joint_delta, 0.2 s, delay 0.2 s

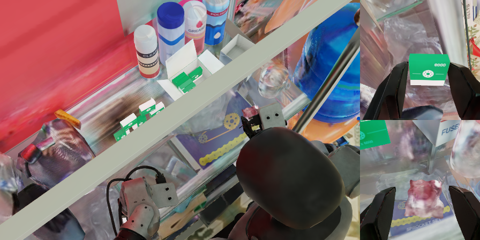R joints -1 -39 28 -55 57 26 -76, 225 -169 34, 84 -27 -48, -31 -95 0, 54. L joints -80 88 -76 -42 3 43 -76, 217 199 25, 7 11 -99, -93 36 -2, 40. Camera 15 222 959, 31 -24 -92, -61 -79 0

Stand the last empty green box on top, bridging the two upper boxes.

R500500500500500500500501 L506538549481419532552495
